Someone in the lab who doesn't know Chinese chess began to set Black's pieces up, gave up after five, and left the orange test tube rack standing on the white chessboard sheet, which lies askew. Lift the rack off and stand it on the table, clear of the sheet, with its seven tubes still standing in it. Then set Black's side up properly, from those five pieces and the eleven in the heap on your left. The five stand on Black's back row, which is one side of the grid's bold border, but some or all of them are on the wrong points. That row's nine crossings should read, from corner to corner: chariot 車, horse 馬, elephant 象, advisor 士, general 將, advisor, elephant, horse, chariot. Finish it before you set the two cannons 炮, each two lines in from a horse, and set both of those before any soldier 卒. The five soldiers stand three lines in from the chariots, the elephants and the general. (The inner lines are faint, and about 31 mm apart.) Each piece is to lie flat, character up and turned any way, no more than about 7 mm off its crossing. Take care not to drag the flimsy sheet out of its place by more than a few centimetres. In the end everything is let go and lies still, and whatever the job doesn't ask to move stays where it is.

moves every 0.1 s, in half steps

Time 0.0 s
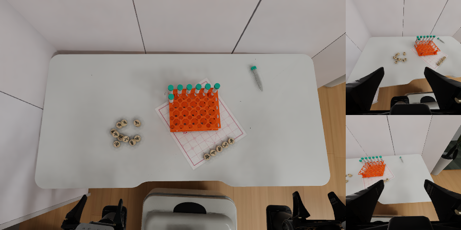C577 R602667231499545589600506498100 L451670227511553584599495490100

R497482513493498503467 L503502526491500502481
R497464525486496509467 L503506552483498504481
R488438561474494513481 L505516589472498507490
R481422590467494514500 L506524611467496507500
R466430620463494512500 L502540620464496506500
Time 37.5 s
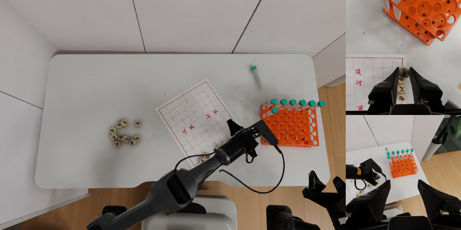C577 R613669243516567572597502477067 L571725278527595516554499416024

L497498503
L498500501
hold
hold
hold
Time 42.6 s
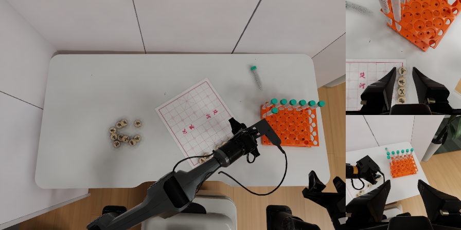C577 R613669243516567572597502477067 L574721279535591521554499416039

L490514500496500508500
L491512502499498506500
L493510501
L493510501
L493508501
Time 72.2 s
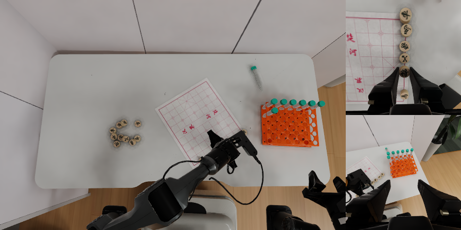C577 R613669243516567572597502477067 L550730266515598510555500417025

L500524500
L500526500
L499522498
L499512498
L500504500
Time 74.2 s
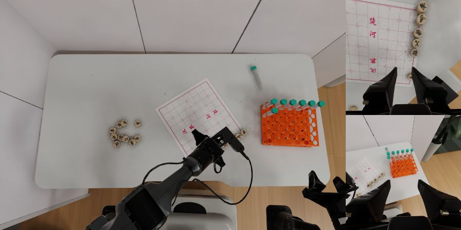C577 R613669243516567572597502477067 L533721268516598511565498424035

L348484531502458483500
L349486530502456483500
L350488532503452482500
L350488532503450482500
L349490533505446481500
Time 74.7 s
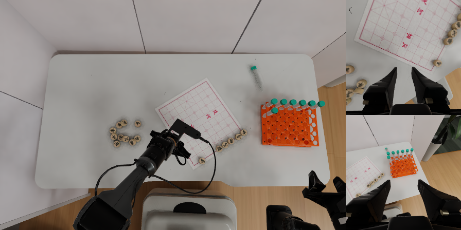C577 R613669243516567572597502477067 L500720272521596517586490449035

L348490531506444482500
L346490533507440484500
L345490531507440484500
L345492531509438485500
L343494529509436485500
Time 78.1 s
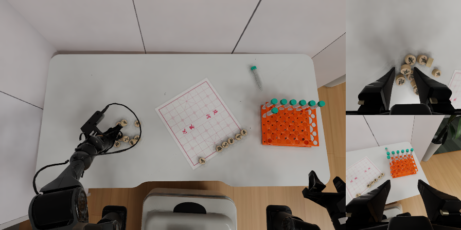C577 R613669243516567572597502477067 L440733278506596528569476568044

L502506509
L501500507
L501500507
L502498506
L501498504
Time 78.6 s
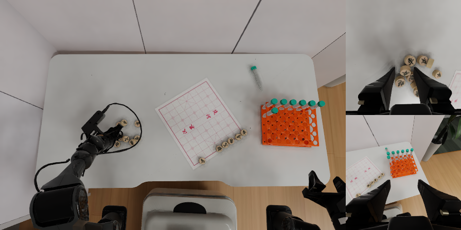C577 R613669243516567572597502477067 L440734279506596528569476568044

L501500504504502502487
L500500503503502500487
L500500500501502502462
L501502494498500501468
L500486497498500501477
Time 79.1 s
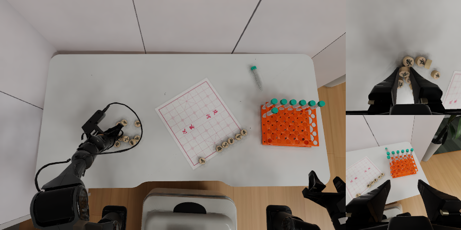C577 R613669243516567572597502477067 L440733280505595530570475567024

L500468497500500500477
L500452500499500498477
L501442502
L527448504492502496490
L552456504485502494490
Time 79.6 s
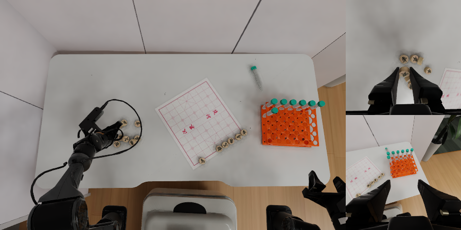C577 R613669243516567572597502477067 L442725281506596529570476568024

L599474504469496494490
L631486502457492491490
L646502499450486499490
L646516495448484503490
L615522492459490507490
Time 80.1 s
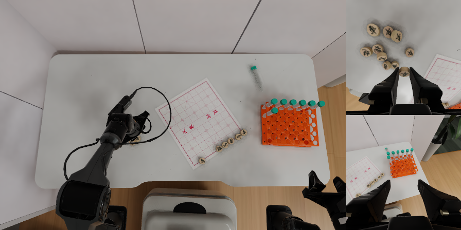C577 R613669243516567572597502477067 L470724284508600503565493575024

L585522493472496507490
L542514492484500505490
L515506493491500505490
L499500496
L495498497
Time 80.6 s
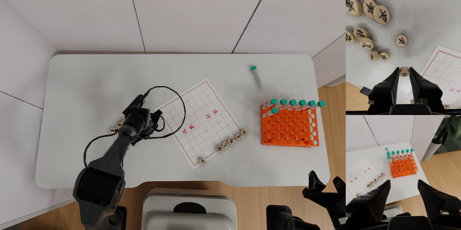C577 R613669243516567572597502477067 L478726283505600495565500576024

L495498497
L493498495
L495498497
L496500498
hold
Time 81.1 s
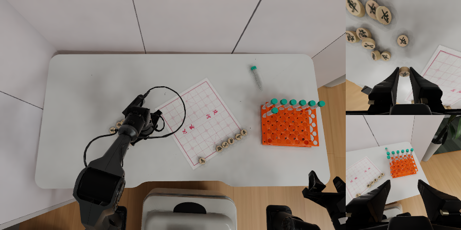C577 R613669243516567572597502477067 L478726283504600494565502576024

hold
L503510497484500480490
L507520497470500460490
L507532497473500463490
L509538495485500476490
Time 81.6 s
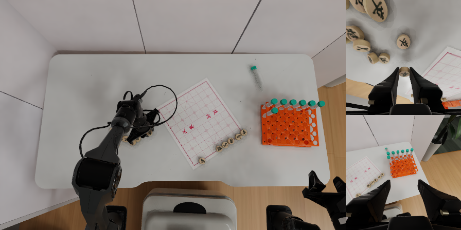C577 R613669243516567572597502477067 L477730282518597481565502576024

L509534498497500490490
L510528502
L507518505
L507512505
L505506503500498497504
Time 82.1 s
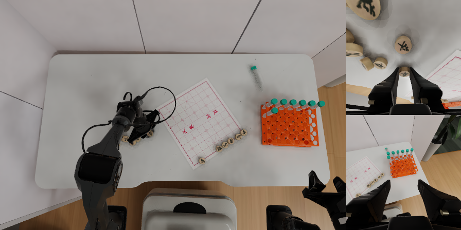C577 R613669243516567572597502477067 L478734282520596480566502575024

L507502502
L507502502
L506502501
L504502502
L503502500502500499514
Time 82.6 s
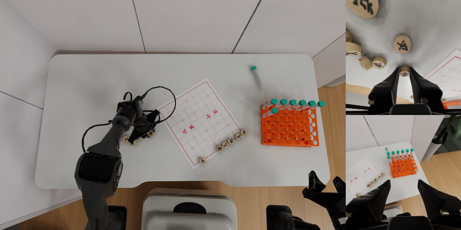C577 R613669243516567572597502477067 L478734282521596480565502576024

L501502502502500499511
L501484502502500499506
L500466500
L498452501504510499500
L497440503507520499500
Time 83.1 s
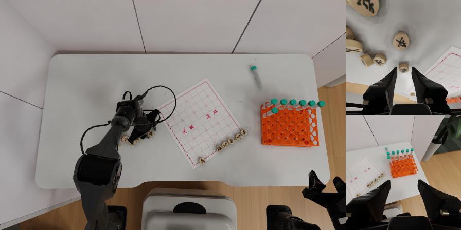C577 R613669243516567572597502477067 L479731283522596481566500575035

L480436504517544499505
L460436504523566500505
L440450502528580500500
L426466498527586501500
L419480496524586504500
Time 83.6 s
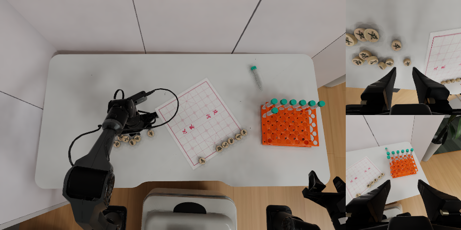C577 R613669243516567572597502477067 L473722284519597486590488542039

L420488500525588505500
L421492505525588508500
L423494506525590508500
L421498508522590511500
L418500507520590512500
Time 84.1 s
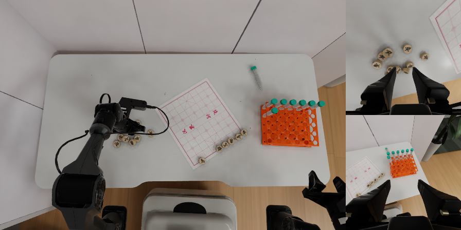C577 R613669243516567572597502477067 L457722284510599492596488475039

L417502508519588513500
L414506508515586516500
L420508506511564514500
L427510505509544511500
L450504505505522506500
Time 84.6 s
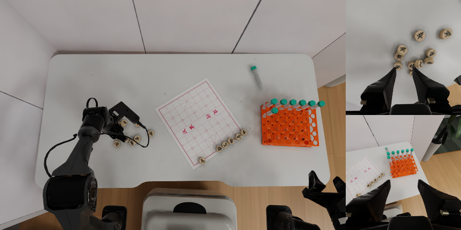C577 R613669243516567572597502477067 L444724285502600497575496434039

L471500503504510505500
L486500499
L492500499
L490500498
L490498498
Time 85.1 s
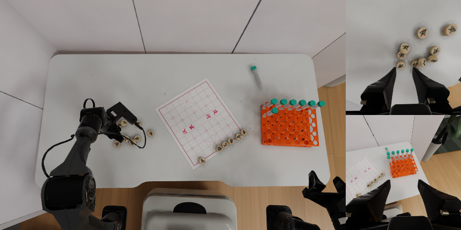C577 R613669243516567572597502477067 L441725285501600498573498431039

L493498498
L494498499
L496496501
L498496501
hold
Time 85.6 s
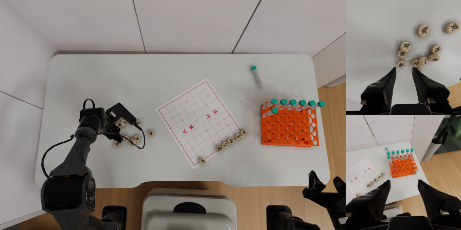C577 R613669243516567572597502477067 L440725285500600498572498431039

hold
hold
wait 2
L493518501
L484538500497498500500
L487550500
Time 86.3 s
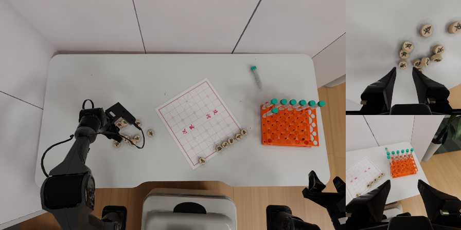C577 R613669243516567572597502477067 L439727285500600499573499432039

L492556496
L499548498
L498540501
L498526501
L500516500
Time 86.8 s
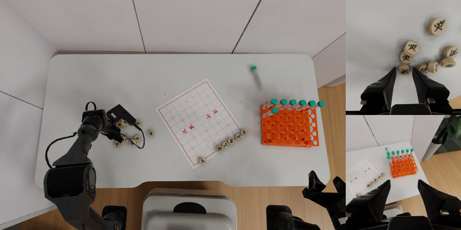C577 R613669243516567572597502477067 L438734285500600498574499432039

L499508498
L500508497
L500508497
L500508497
L500506497500502500492
L500504500500502500492
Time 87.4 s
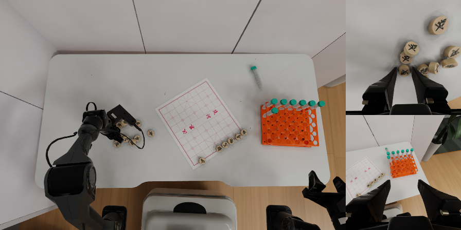C577 R613669243516567572597502477067 L438735285500600498573498432034

L500502500500502500465
L500502500500500500468
L500484500500500500477
L498468501500500500477
L500450503500500500477
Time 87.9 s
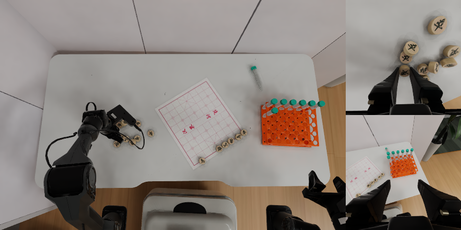C577 R613669243516567572597502477067 L438733285500600498573498431025

L501436504
L532436492500502500490
L564440477500506500490
L607458457500510500490
L635474441497514500490
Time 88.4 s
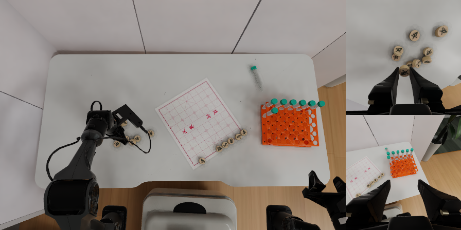C577 R613669243516567572597502477067 L448723282500600499569500428025

L648486434497516500490
L650490434499514498490
L652492436502514499490
L653492438502512499490
L654494439502512496490
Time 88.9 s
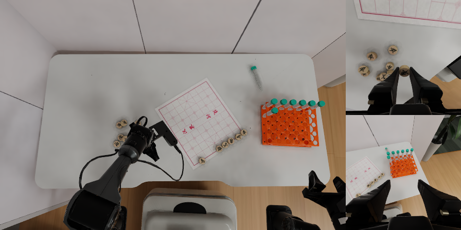C577 R613669243516567572597502477067 L478723269497600497558499419025

L654494439502512496490
L655494441502510496490
L655496441500510497490
L648504438500510497490
L640510435499510498490
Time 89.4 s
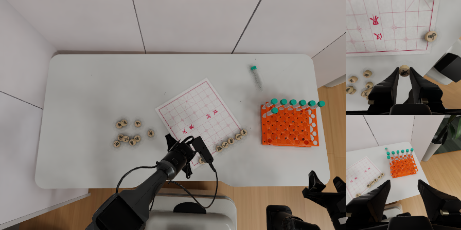C577 R613669243516567572597502477067 L509723258499600501548501412025

L611516446497508500490
L586518456497506500490
L548510474
L523502484
L510496490
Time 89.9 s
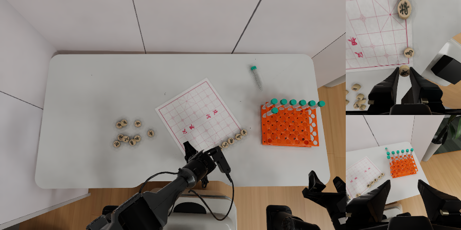C577 R613669243516567572597502477067 L522727252498600501544501410025

L508494491
L506494492
L506494492
L505496493
L503496495
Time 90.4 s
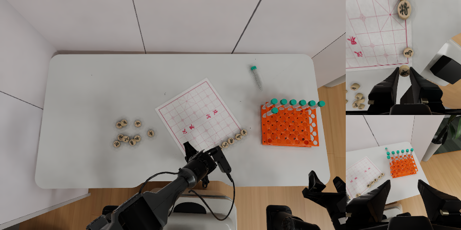C577 R613669243516567572597502477067 L522726252498600500545501411025

L503498497
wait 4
L502508490
L506516482
L506530485
L500544490
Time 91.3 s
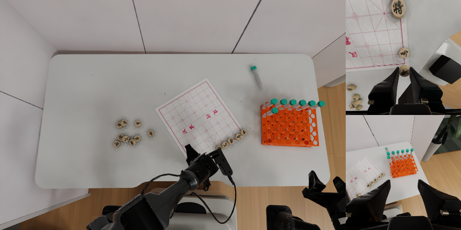C577 R613669243516567572597502477067 L523728249498600499545500411025

L499546498
L501540502
L501524502
L501514502
L500508500
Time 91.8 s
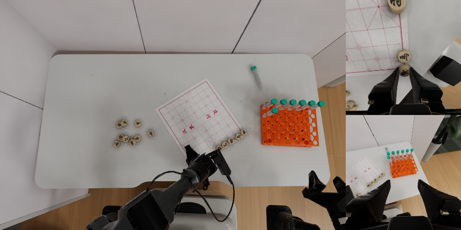C577 R613669243516567572597502477067 L523733249498600499545500411025

L498508501
L498508501500500500504
L498506501
L497506500
L500502500500500500490
L500502500
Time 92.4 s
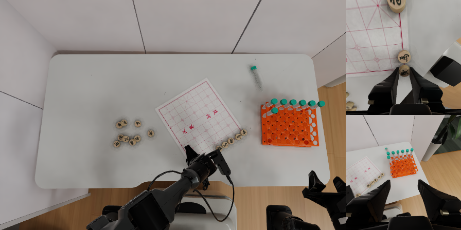C577 R613669243516567572597502477067 L523734249498600499545500411025

L500500500500500500514
L500498500500500500511
L500482500500500500506
L500464500
L497446503500490497500
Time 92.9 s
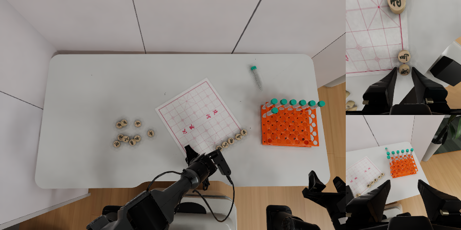C577 R613669243516567572597502477067 L523733249498600499545500411035

L495432507501480494500
L477434513501456492504
L455438521498434488500
L436454526496418488500
L429468527496414488500
